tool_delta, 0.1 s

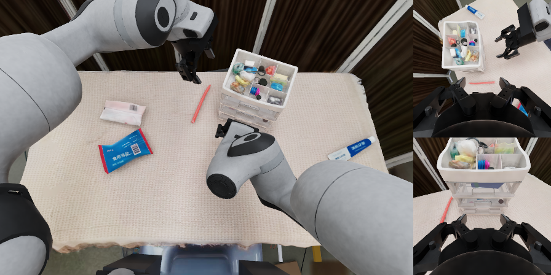R 132 704 297, 28 67 69, 93 -1 -36, 85. L 5 540 422, 39 92 -5, -42 13 -90, 85. Camera 842, 2 93 36, 100 -2 0

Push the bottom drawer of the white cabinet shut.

done
